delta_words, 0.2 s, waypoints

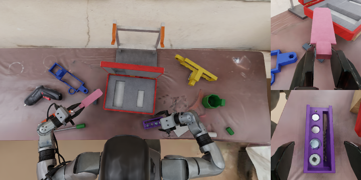R 135 812 -22, -69 71 -15, -24 -3 97, 67. L -243 749 52, 72 35 59, 63 1 -78, 20. Camera 860, 2 98 17, 100 -2 0

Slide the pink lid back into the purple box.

R left 7 down 8 near 2 tipaway 0 open 1 L right 0 tipaway 0 close 20
